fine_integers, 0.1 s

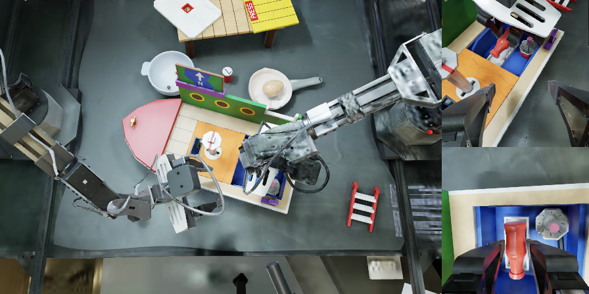R -113 -96 55, 15 -25 -96, -93 30 -22, 26. L -178 31 114, 26 -81 -53, -95 -31 0, 62. Camera -313 20 825, 30 -1 -95, 0 -100 1
-11278,-9640,5510,17910,-25133,4559,2550,-17842,3055,11449,18953,-13728,10432,6227

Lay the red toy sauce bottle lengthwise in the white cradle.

-11101,-9634,4759,17836,-25181,4396,1424,-17814,3074,11433,18952,-13730,10434,6284
